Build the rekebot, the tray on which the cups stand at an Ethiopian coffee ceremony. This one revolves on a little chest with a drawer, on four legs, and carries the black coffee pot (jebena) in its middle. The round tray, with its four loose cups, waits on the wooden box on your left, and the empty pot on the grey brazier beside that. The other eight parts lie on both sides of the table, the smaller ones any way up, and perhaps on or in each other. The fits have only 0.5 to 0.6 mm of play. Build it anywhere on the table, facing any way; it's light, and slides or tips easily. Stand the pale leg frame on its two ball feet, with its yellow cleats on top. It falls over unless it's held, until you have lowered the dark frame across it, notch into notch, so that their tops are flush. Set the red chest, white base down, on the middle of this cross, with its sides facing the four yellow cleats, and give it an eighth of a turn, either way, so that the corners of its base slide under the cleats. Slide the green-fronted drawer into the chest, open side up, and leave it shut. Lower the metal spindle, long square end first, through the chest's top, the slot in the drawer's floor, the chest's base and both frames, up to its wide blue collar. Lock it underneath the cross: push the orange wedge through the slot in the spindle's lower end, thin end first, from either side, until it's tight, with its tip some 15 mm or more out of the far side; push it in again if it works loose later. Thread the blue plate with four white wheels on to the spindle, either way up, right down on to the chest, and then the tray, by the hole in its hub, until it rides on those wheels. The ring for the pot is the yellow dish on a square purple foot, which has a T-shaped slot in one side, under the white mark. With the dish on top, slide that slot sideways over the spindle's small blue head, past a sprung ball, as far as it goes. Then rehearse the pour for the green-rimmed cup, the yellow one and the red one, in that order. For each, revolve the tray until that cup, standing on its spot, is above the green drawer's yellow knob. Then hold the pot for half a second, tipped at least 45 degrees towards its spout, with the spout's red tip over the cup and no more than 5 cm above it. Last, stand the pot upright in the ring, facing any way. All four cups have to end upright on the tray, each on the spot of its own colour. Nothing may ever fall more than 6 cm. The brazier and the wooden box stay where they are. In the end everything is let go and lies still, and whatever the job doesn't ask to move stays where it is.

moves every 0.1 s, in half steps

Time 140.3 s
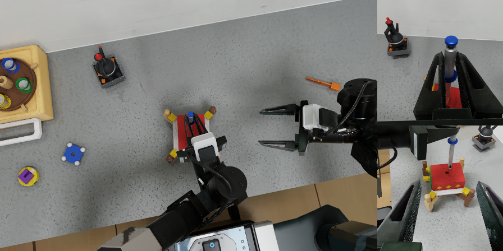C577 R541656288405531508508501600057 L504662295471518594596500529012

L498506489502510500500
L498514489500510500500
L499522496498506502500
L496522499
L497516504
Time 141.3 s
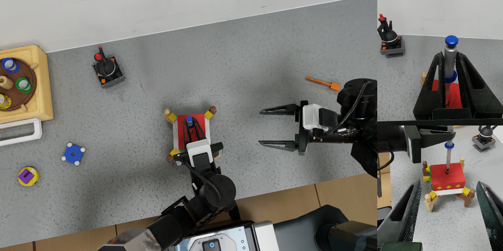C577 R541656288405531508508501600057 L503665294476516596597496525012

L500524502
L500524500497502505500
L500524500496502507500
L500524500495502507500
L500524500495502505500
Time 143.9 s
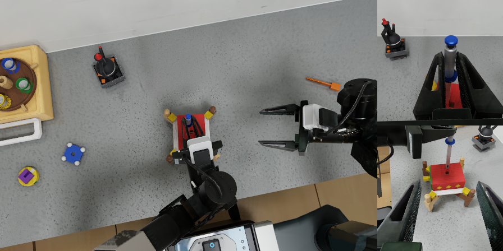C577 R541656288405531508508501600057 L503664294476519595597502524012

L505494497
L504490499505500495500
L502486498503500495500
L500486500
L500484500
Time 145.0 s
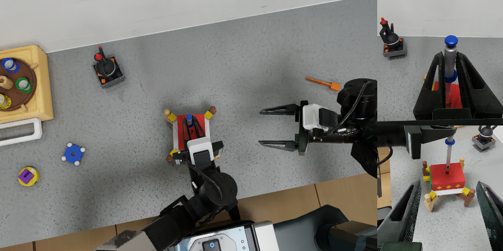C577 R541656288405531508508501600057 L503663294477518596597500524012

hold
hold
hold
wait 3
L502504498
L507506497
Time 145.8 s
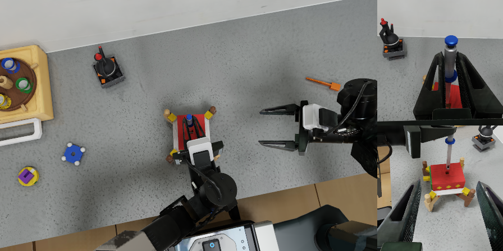C577 R541656288405531508508501600057 L503663294477518596597499524012

L507514497
L506520499
L502522500
L500524502
L497518504
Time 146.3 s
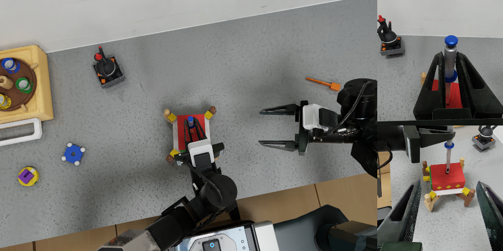C577 R541656288405531508508501600057 L504665293477517596597498523012

L497516504
L500518502
L500518502
L500516502
L498512502
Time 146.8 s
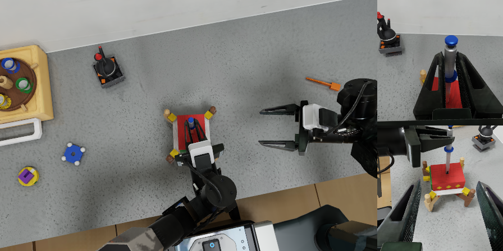C577 R541656288405531508508501600057 L504667293477517596597498523012

L498508502
L497506504
L497506504
L497506504
L498506502
L498504502
L500504502
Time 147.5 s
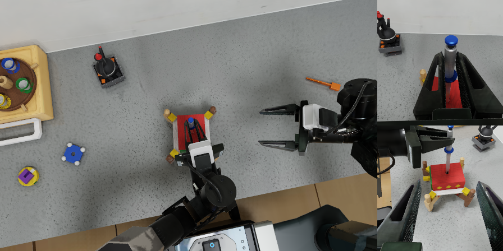C577 R541656288405531508508501600057 L504668293477517596597498523012

hold
hold
hold
hold
L500508500500500500505
L500520500
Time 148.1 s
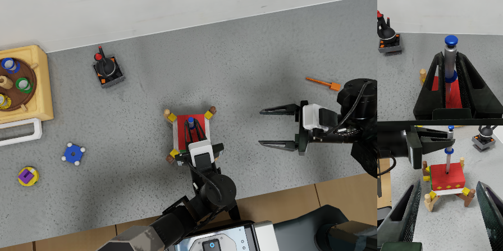C577 R541656288405531508508501600057 L504669294477517596597498523012

L500538500
L500552500
L498558500
L498554498
L498544498
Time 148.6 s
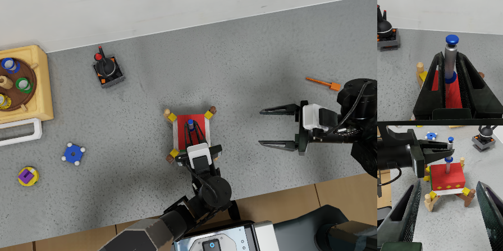C577 R541656288405531508508501600057 L504675294477514596597493524012

L498554498492500509500
L498562498492500511500
L498570498489502512500
L498572498487502514500
L498578498486502518500
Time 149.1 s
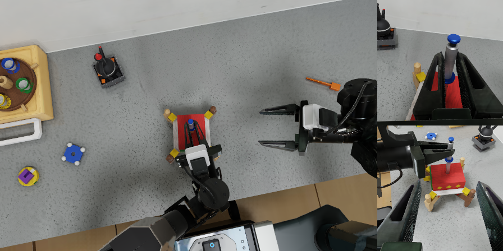C577 R541656288405531508508501600057 L504675294476512596596488525012

L498582498486502520500
L499588496484504521500
L497588495482504521500
L497590495481504523500
L497594495481504525500
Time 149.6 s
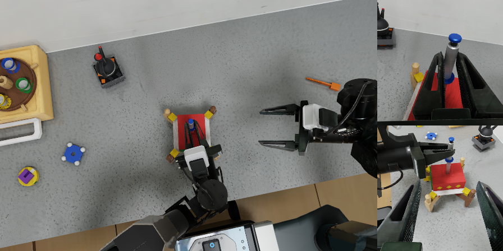C577 R541656288405531508508501600057 L504675294476510597595484525013

L497594495479504524500
L497592495478504526500
L497592495478504528500
L497592495478504528500
L497592495478504526500
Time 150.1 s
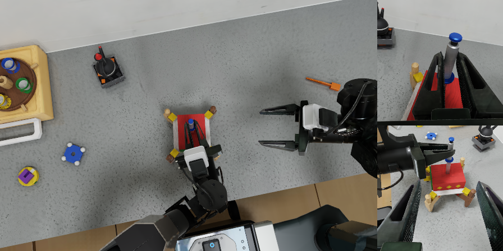C577 R541656288405531508508501600057 L504676294476510597595484525013

L497592495478504526500
L497590495478504526500
L497590495478504526500
L497590495478504526500
L497590495478504526500
L497590495478504526500
L497588495478504526500
L497588495478504526500
L497588495478504526500
L497588495478504526500
L497586493479504524500
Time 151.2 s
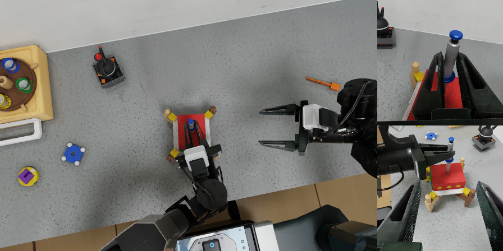C577 R541656288405531508508501600057 L504676294476510597595484525013

L497586493479504524500
L497586495478504526500
L497584493478504526500
L497584493480504527500
L497584495481504525500
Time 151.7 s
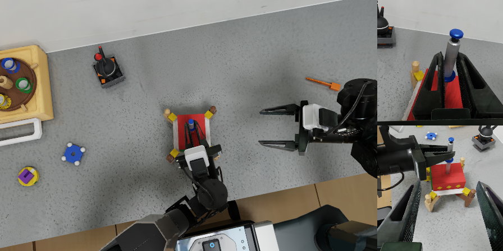C577 R541656288405531508508501600057 L504677294476511597596485525013

L497584495481504525500
L497582495481504523500
L497582493481504523500
L497580493481504523500
L497580495481504523500
L497578495481504523500
L497578493481504523500
L497578495481504523500
L497576495481504523500
L497576493481502523500
L497576493481502523500
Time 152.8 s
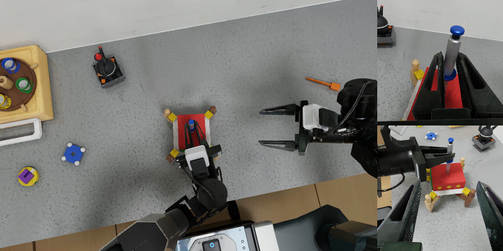C577 R541656288405531508508501600057 L504678294477511597596486525013

L497574495481504523500
L497574495481504523500
L495574495482502521500
L495558495487502516500
L499524496495500505500
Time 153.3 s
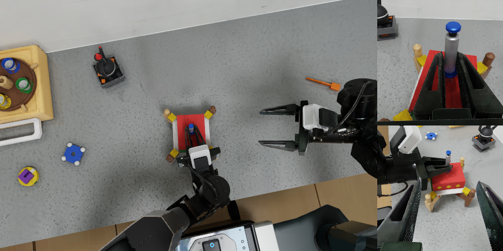C577 R541656288405531508508501600057 L504688294477517596597499523012

L498508498
L500494500
L500492500
L500494500
L500500500502500500490
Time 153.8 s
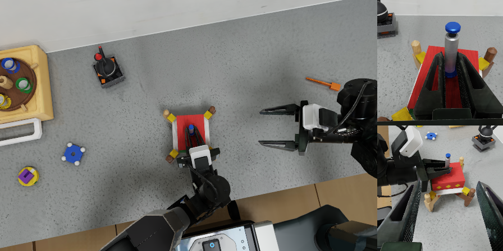C577 R541656288405531508508501600057 L504689294477518596597500523012

L500504500
L500512500
L500520500
L500516500
L500514500
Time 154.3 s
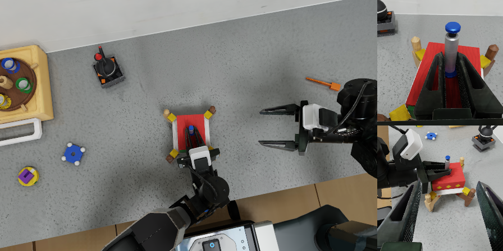C577 R541656288405531508508501600057 L504691294477517596597499524011

L500516500
L500518498
L500512500
L500506500498500500490
L500504500
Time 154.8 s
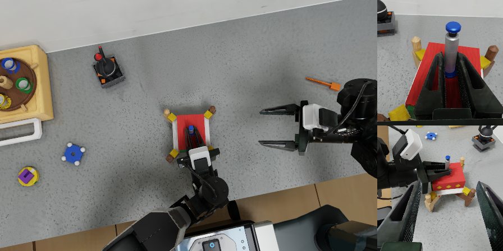C577 R541656288405531508508501600057 L504691294477516596597498524011

L500500500
hold
hold
hold
hold
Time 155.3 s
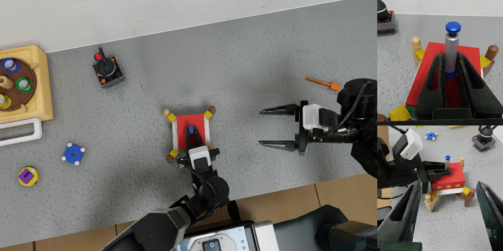C577 R541656288405531508508501600057 L504691294477517596597498524011

R509510508500502498500
R519518518501506494500
R537532530500510490500
R550542536500512488500
R550540538498514487500
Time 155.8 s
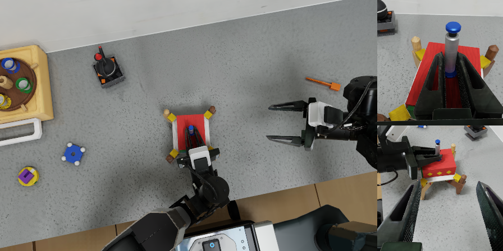C577 R548662292408536513513497599057 L504691294477517596597498524011

R554540537498514487500
R559540534498512487500
R564544535496514487500
R544528527497510493500
R544528527497510493495
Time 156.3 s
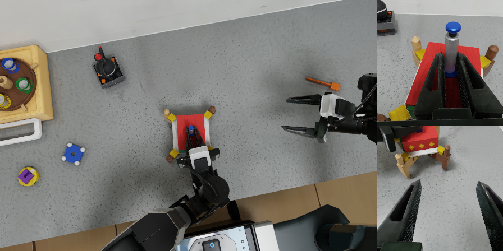C577 R559670298412544520520496598057 L504691294477517596597498524011

R551534529498508491495
R562540535496512489500
R564544539494512489500
R563546541496512489500
R563546543494512489500
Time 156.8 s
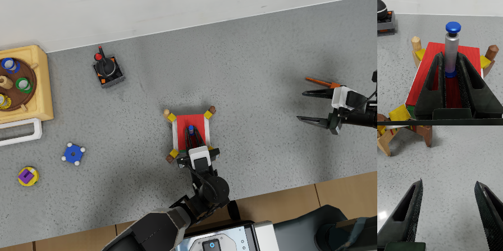C577 R572678306418552526527494596054 L504691294477517596597498524011

R542532527495508493500
R542532523495506495500
R552538525495506493500
R563542531494508491500
R543532521493506495500
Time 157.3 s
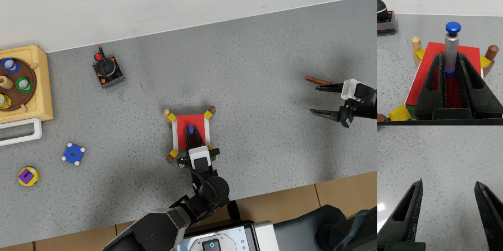C577 R583685312423557528531494595054 L504691294477517596597498524011

R543532521495506495494
R552538525495506493494
R566542529495508493500
R567548532493506493500
R566548536491506494500
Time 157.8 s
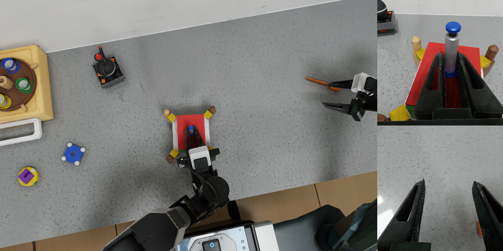C577 R596693318428562530534494594049 L504691294477517596597498524011

R564546539491506496500
R564548535491506496500
R565550533491506496500
R563550531493506496500
R541538520495504497500
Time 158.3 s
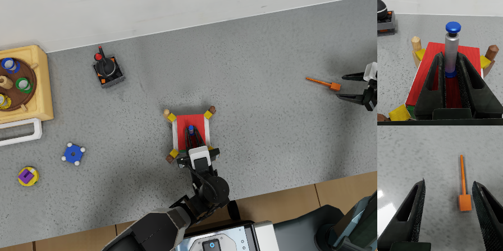C577 R609701326431566530537497593049 L504691294477517596597498524011

R536536513494502499494
R535532511494502499494
R538530512
R533530509496502497500
R527526507
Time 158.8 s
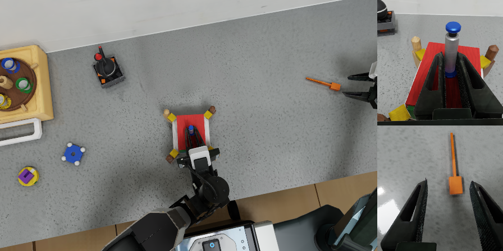C577 R616707329433568529538499592043 L504691294477517596597498524011

R519520506
R516516503496502499500
R514514503
R514512503
R514514503
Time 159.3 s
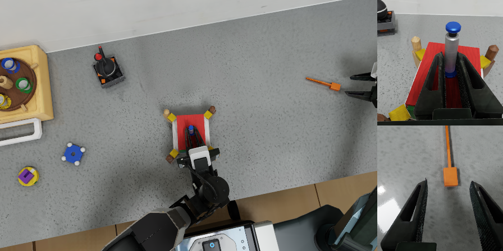C577 R620710330433569528539500592043 L504691294477517596597498524011

R514514501
R510510500
R506506499
R502504500
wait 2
R495508503500496502500
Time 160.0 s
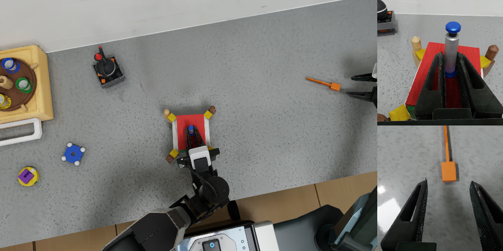C577 R621711330433569528539500592043 L504691294477517596597498524012

R491514506501492504500
R484530511502490509500
R482538511502490509500
R482538509500492508500
R482530507499494506500
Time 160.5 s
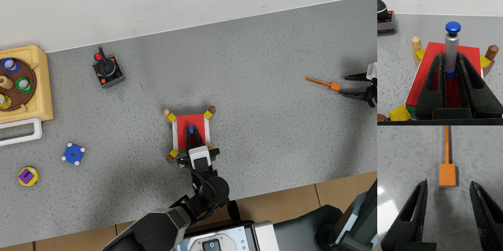C577 R619717332429565525533500594043 L504691294477517596597498524012

R482524507
R483518505
R483514505499498504500
R485512503
R485510503
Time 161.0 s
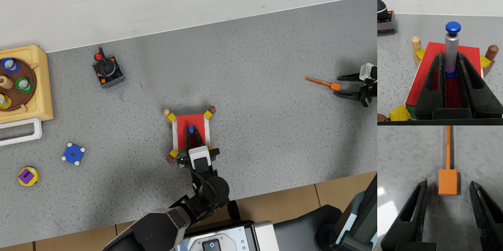C577 R616721333427564524531500595043 L504691294477517596597498524012

R485508505
R487502504
R489500502
R494500501
R496500501500500500460
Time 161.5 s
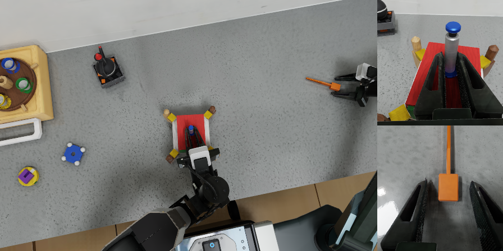C577 R615722333427564523531501595037 L504691294477517596597498524012

R496500501500500500460
R496500501500500500470
R496500501500500500482
R498500500500500500482
R498500500500500500482
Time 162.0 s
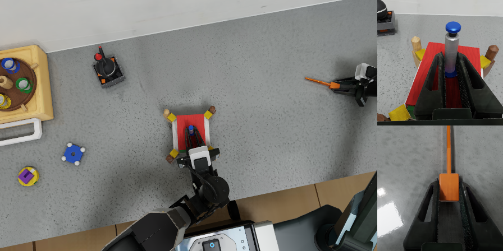C577 R614722333427564523531501595019 L504691294477517596597498524012

hold
hold
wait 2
R504490501
R506478499
R492462498500498498490
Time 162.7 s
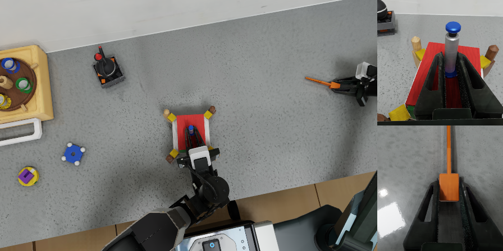C577 R614720333427564523531502595019 L504691294477517596597498524012

R476450495500496498490
R451452490503492496490
R432462484503490496490
R430472482501490496490
R431476476503488496490
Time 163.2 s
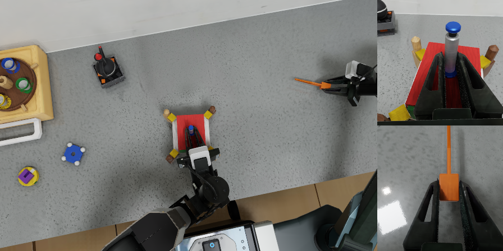C577 R602713330426565518526502597019 L504691294477517596597498524012

R432480472503488496490
R427482467500488498490
R449484478502492498490
R452486472502492498490
R448488465503492496490
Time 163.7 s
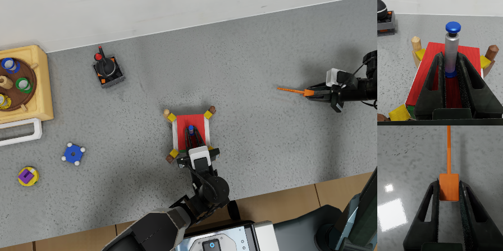C577 R589712323426566513519502598019 L504691294477517596597498524012

R439486455501490496490
R453484468502492498490
R453488468504492499490
R446494463502492498490
R436496453502490498490
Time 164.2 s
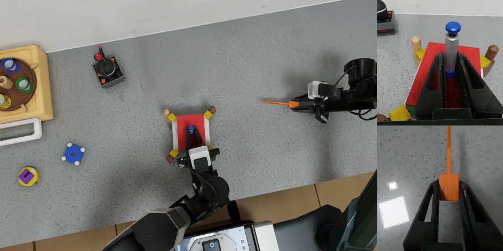C577 R576711314427567508514502599019 L504691294477517596597498524012

R455494471502492498490
R454498477502492500490
R443506481504492501490
R429512470502488500490
R449506478502490500490
